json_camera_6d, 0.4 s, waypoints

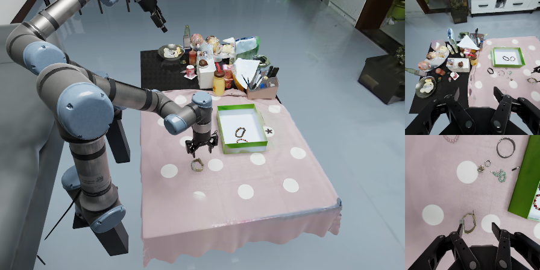R -3 84 1195, 0 69 72, 94 -24 23, 74. L -177 -515 1275, 47 52 71, 16 74 -65, 88. Camera 996, 0 -69 -72
{"right": {"position": [-0.003, 0.084, 1.195], "rotation": [-0.337, -0.680, 0.651, 0.942, -0.242, 0.234], "gripper": 0.074}, "left": {"position": [-0.177, -0.515, 1.275], "rotation": [0.867, -0.419, -0.268, 0.156, 0.741, -0.653], "gripper": 0.088}}

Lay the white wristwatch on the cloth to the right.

{"right": {"position": [-0.026, 0.107, 1.188], "rotation": [-0.378, -0.669, 0.640, 0.926, -0.272, 0.263], "gripper": 0.075}, "left": {"position": [-0.177, -0.515, 1.275], "rotation": [0.867, -0.419, -0.268, 0.156, 0.741, -0.653], "gripper": 0.088}}
